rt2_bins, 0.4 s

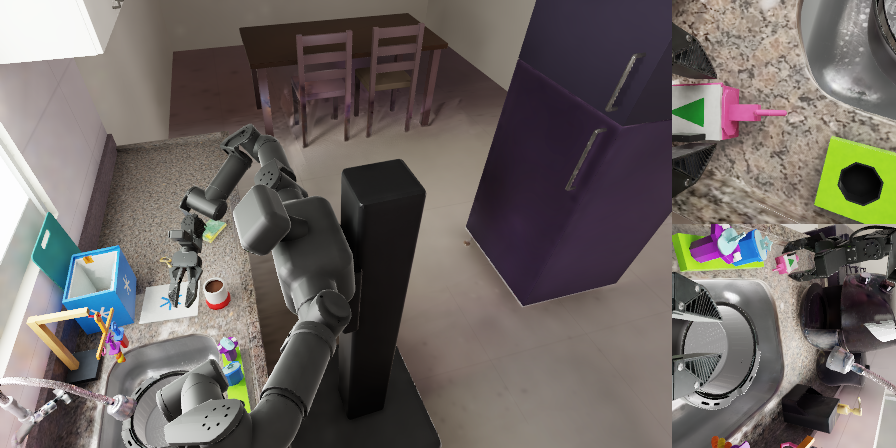R 361 -118 164, 24 87 -42, 97 -26 1, 30. L 246 310 28, -3 17 -98, -96 -28 -2, 60. Camera 96 690 1164, -19 -70 -69, -96 26 0

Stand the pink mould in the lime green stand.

0 128 128 128 128 128 128 184 128 129 124 128 128 128 112
